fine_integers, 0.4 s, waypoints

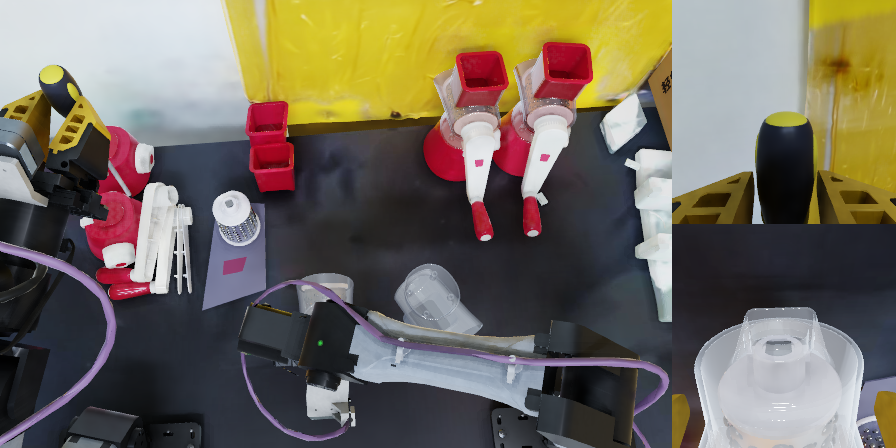R 137 22 91, 22 1 -98, -1 100 1, 91. L 287 240 490, 96 -23 14, -23 -97 0, 27. Camera 9 15 969, 32 -1 -95, -4 -100 0
13749,2155,9086,-60,29224,156,9138,28732,23985,48951,19429,-2340,22273,2740

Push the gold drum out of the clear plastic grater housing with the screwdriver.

13836,2142,9042,-63,29185,111,3434,28723,23986,48963,19429,-2341,22273,0
